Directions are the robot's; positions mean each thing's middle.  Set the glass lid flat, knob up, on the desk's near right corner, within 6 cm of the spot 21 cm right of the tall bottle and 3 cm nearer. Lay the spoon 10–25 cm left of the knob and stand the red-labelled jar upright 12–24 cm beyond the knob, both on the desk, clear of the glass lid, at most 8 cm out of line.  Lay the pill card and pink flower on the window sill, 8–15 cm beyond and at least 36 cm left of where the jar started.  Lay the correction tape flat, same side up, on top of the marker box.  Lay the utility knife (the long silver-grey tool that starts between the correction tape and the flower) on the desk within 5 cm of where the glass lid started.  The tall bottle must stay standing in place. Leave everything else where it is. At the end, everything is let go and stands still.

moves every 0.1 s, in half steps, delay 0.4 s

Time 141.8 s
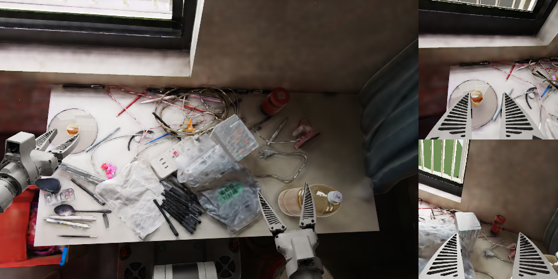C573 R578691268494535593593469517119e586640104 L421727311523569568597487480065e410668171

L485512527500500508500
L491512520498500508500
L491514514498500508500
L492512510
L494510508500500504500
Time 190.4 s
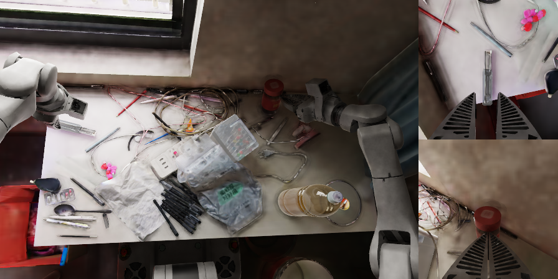C573 R595724349467580550583499556000e619658225 L414734323482598503479500402045e431602248

R513506483
R513506483
R511506482
R511506484
R511508484
R511508484
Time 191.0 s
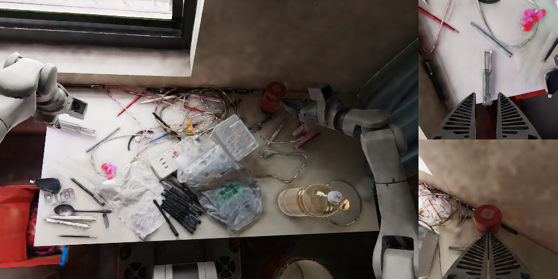C573 R597725346467580550583500556000e621659222 L414734323482598503479500402045e431602248

R509508486
R506504490
R504502492500500498526
R506502494500500498526
R504502494500500500518
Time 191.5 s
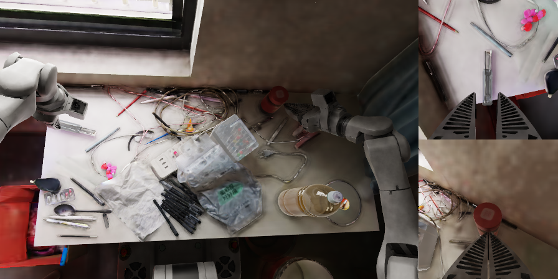C573 R599726342467580550583500556000e624660218 L414734323482598503479500402045e431602248

R504502494500500500538
R504502492500500500536
R504502492500500500540
R504502492500500500538
R502500496500500500525
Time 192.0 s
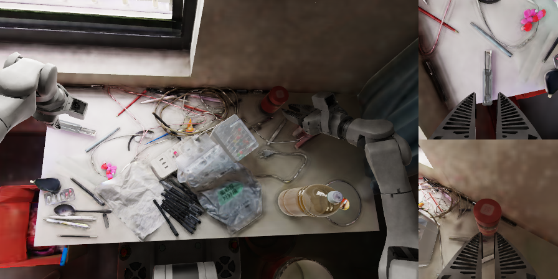C573 R601727340467580550583499556034e625660216 L414734323482598503479500402045e431602248

R500500498500500500509
hold
hold
hold
R491510512
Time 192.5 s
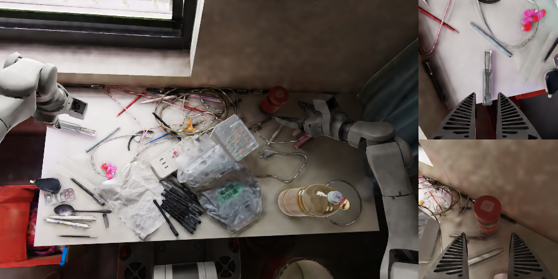C573 R602728339467580550583499556094e625660215 L414734323482598503479500402045e431602248

R485520523
R480528533
R478528539
R476530539
R474530541
R478524535
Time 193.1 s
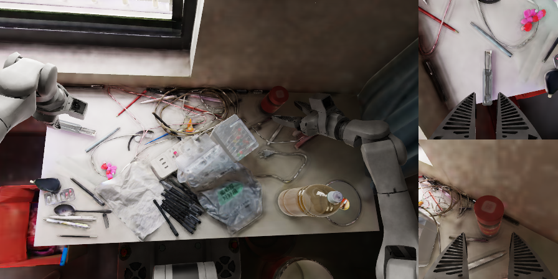C573 R599731341466580549583500556095e623661217 L414734323482598503479500402045e431602248

R483518529
R489514522
R491510518
R497506512500500498460
R500504506500500498460
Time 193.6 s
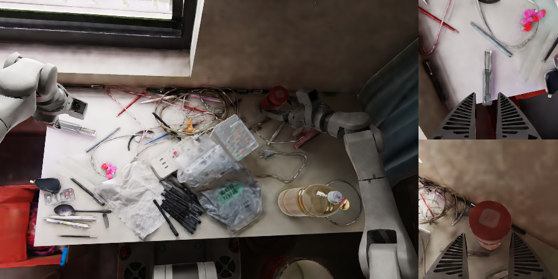C573 R594739349466580549583500556095e615663224 L414734323482598503479500402045e431602248

R502502502500500498460
R502502500500500498460
R502502500500500498460
R502502500500500498460
R502496500
